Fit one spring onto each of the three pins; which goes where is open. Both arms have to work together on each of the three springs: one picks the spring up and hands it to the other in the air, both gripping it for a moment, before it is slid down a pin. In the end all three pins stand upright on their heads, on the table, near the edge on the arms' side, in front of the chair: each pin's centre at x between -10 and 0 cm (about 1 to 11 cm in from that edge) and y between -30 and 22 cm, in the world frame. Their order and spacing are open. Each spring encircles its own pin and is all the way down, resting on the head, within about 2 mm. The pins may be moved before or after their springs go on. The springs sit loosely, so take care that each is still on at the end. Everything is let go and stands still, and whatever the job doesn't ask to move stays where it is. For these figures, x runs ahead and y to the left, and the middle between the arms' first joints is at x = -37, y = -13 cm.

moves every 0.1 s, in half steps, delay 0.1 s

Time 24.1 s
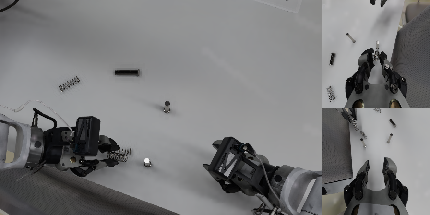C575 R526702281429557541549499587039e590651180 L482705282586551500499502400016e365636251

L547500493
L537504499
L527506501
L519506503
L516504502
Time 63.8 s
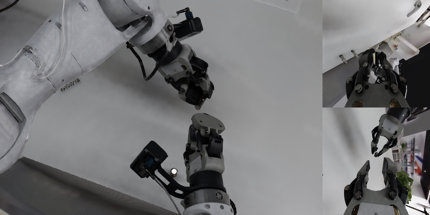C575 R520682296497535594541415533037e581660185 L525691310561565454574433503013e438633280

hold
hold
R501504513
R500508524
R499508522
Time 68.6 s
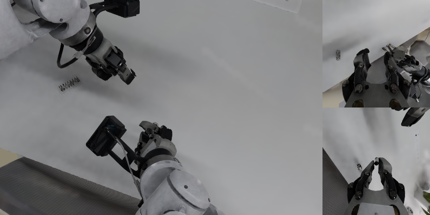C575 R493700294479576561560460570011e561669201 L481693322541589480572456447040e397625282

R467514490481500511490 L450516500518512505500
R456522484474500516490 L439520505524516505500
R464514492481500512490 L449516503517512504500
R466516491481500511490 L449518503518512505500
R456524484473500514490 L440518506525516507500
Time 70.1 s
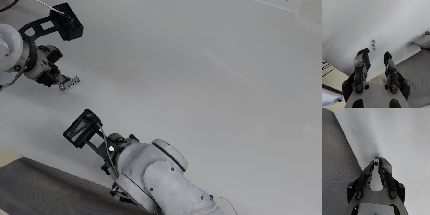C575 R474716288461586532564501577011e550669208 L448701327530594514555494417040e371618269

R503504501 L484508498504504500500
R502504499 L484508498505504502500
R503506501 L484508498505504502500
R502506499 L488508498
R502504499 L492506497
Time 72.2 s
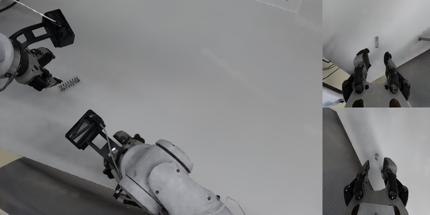C575 R477709286461587531564500577038e556667208 L443705327529594517552499415040e369617267

R559472501508502509500e564486472 L496518495
R572482500508504508500e570484465 L496522495
R572482501509504507500 L496522495
R572482500510504509500 L497520497
R573488497508504509500 L495520498501500502500
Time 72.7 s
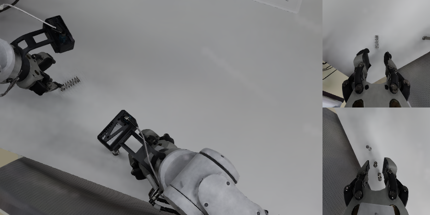C575 R494703286455580539565499576038e570664200 L442710326530594518552499415040e369619267

R572488500508502509500 L497520497
R574488499508502509500 L498520496
R574488499508504509500 L499520498
R574488499508504509500 L500520500
R574488499508504509500 L503520501
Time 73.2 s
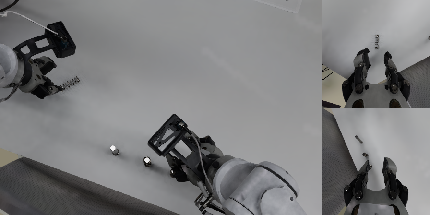C575 R511699286448572547567500574038e582659188 L442715326529594518552500415040e370621267

R574488499508504508500 L503518501
R574488499508504508500 L504518500
R572490500508504509500 L504516500
R565494498506504508500 L504514500
R547498497504504505500e507492475 L502510504
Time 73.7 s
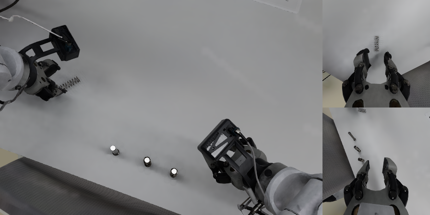C575 R529695286444563553569500573038e589653178 L443719326529594518552500415040e372623268

R537498499503502503500e503496481 L501508502
R532498497502502504500 L503508501
R530498500502502504500 L503508501
R523498499 L503506501
R519498498503502501500 L502504499
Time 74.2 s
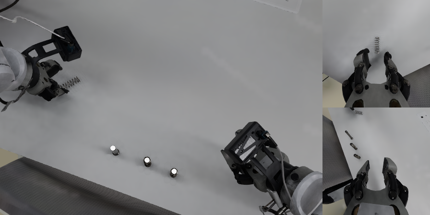C575 R536694286442560556570500572038e591650174 L443721327529594518552500415040e373624269

R517498499503502503500 L502504499
R516502497
R517502499 L500504500
R515498500501500502500 L501504502
R511498500
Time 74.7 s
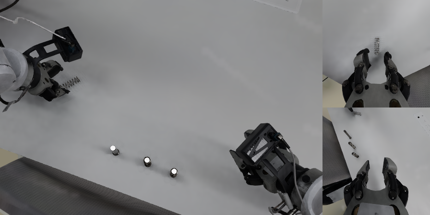C575 R539693286442558557570500571038e592649173 L444722327529594518552500415040e374624269

R506502499
hold
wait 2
L503510501
L505520502
L504522500
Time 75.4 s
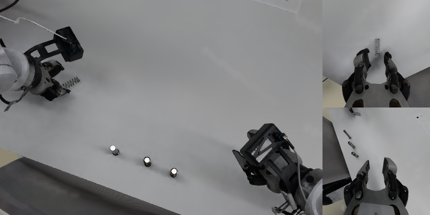C575 R541693286442558557570500571038e592649172 L444723327529594518552500415040e374625269

L502516499
L500514500
L500514500
L500516500
L500512500
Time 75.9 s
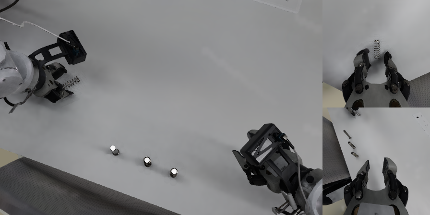C575 R541693286442558557570500571038e592649172 L445727328529594518552500415040e376627270

L499508498500500500488
L500506500500500500488
L500504500500500500465
L500502500500500500470
L499500498500500500485
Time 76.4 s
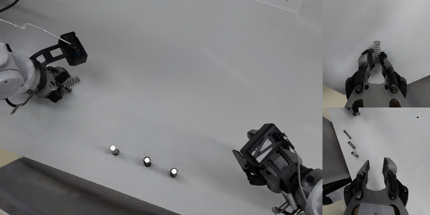C575 R541693286442558557570500571038e591649173 L445729328529594518552500415015e376627270

L499500498500500500486
L499500498500500500486
L500500500500500500486
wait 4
R479498502501498506500 L503474497501502497490
R457498507503494512500 L508446494501504497490
R442498508503492516500 L529442487506512489490
R439498509501492517500 L551450478513522479490
R437498510502492519500 L552464464512526477490
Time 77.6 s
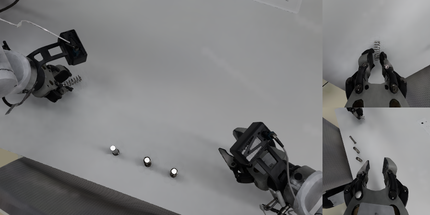C575 R532693287435551556567505574038e589653175 L449720325536591519546500411015e373624268

R438496512502492519500 L551470463510524478490
R439498511502492519500 L552474464510524478490
R438496512503492518500 L551474463512524477490
R437498510503492516500 L550474463512524477490
R437498510502492519500 L549476462510524478490
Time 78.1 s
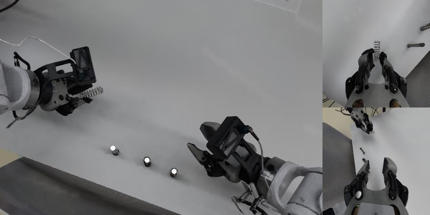C575 R514692290422537551559515580038e581660181 L464711315560578518523504403015e369623265

R439498511502492519500 L550476463510524478490e495516489
R439500511501492517500 L550476463510524478490e498518490
R443498509503492516500 L554472464510524478490
R448498510502494514500 L554472464510524478490
R472500506501496506500 L549474468510522478490
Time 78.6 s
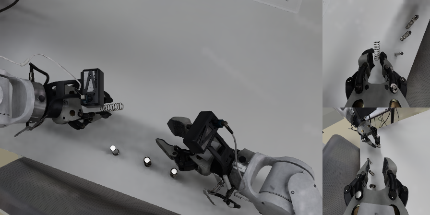C575 R501691292415524546551522583038e575665187 L476705307576564510504511401015e369625264

R490498502 L540480472508518483490
Re516488506 L532486478505514487490
Re518486507 L519492488503508492490
L513496490502506495490
L516492491504508494490
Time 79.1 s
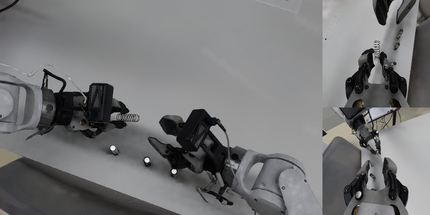C575 R498691293413522545549522584038e575665189 L484701301585553503493518402015e371628264

L516492491504508494490
L514494492502506495490
L512494493502506495490
Re515488504 L512494493502506495490
Re516486506 L511494495502504495490
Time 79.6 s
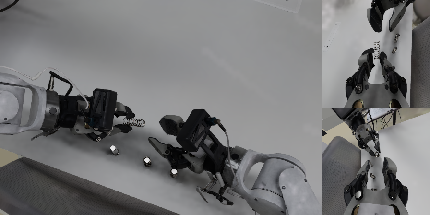C575 R498691293413522545549522584038e575664189 L488699298587549499487521403015e372629265

L511494495502504495490
L506498498
hold
hold
hold
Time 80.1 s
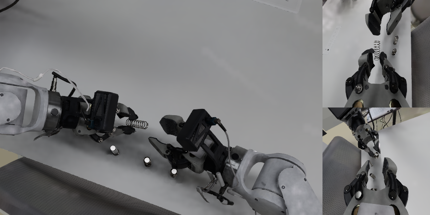C575 R498691293413523545549522584038e576663190 L489698297588547498486522404015e373629265

hold
hold
hold
R490504507500502500500
R479506511501502497500
R475506508
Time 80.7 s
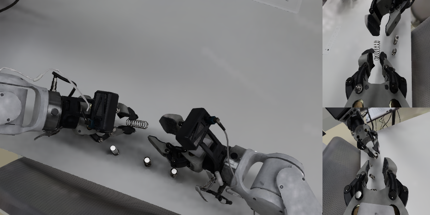C575 R496692294414523546551522584038e576663191 L489698298589546498486522404015e373629265

R481504506499500498500
R485506506498502496500
R483504507
R483502505
R485504506501500497500
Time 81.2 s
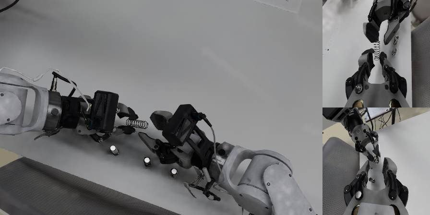C575 R492693296415524547551521583038e574665192 L489698298589546498486522404015e373629265

R491504504
R493502503500500500489
R493504503500500500489
R494502502500500500465
R498500501500500500470
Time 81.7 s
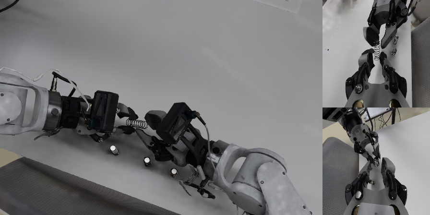C575 R491694296415525547552521583016e572665193 L489698297589546498486522404015e373629265

R498500501500500500485
R498500501500500500485
R498500501500500500485
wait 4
L500500500500500500526
L500500500500500500526
L500500500500500500520
L500500500500500500505
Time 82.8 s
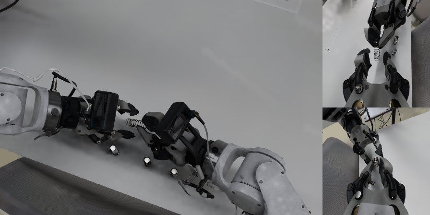C575 R490694297415525547552521583016e572665194 L489698298589546498486522404039e372629265

hold
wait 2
L474486500
L447472503
L455478506
R501508471501502487490 L459492520495500504500
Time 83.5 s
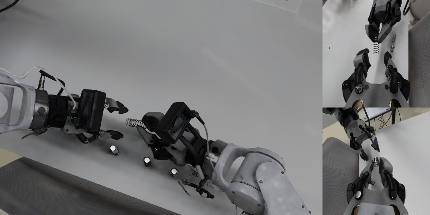C575 R490694297415525547552521583016e573665192 L482695298588547498486522403040e369626263

R500516445502504475490 L450502530489502509500
R495514443502502480490 L453502538492498508500
R493514444501502482490 L461508541492498506500
R496516445502504480490 L461516541489500509500
R494516446500502480490 L464516544491498508500
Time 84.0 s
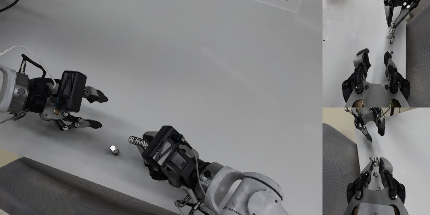C575 R491697285425540552559507581016e577664184 L471698305585553491483511402040e368623264

R495510463499500487490 L480508528493498505500
R493514479499500494490 L484508522495498504500
R494522487500500496490 L483508521495500504500
R493522488500500496490 L482508519495500504500
R494518492 L487506516495500504500
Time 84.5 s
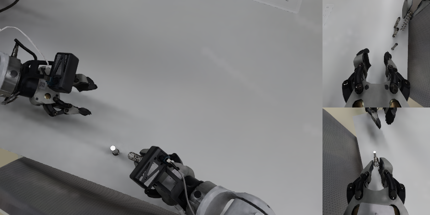C575 R490700280428546552560502580016e578663180 L466700310582555489483505402040e370624266

R494514492499500498490 L490506513
R495514493 L490504513496500502500
R495514493498500496490 L490504511
R495514493 L490504513497498503500
R495510493 L493504509e507488512
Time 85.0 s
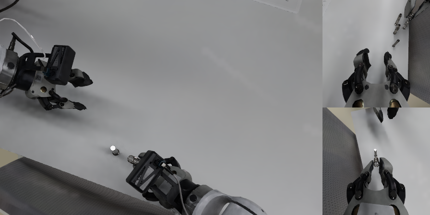C575 R489704278430548553560500580016e577664180 L463702313581557486483500401040e372624267

R498506494 L496500506e507488510
R499504498 L499498503
R499504498
hold
hold
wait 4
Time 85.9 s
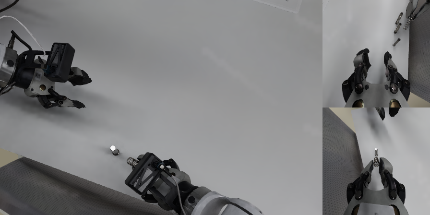C575 R489705278430548552560500580016e577665180 L463702314581558487484500401040e372623268

R485502511501502497490
R472502521
R465502524
R471504528
R475506522
R479506518
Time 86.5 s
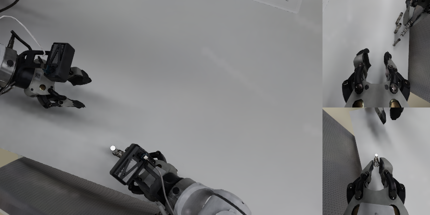C575 R481706283430548553560500580016e571668185 L463702314581558487484500401040e372623268

R486506513
R490504511
R493502509
R495502509
R495498509492500486490
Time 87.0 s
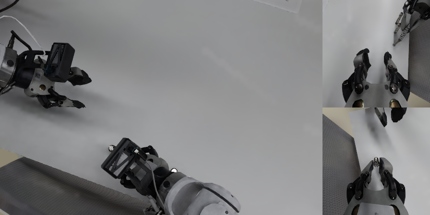C575 R478707285430548553560500580016e567669189 L463702314581558487484500401040e372623268

R494494507482500473490
R489486509480500469490
R489490509481500471490
R489494509479498472490
R489498509477498471490
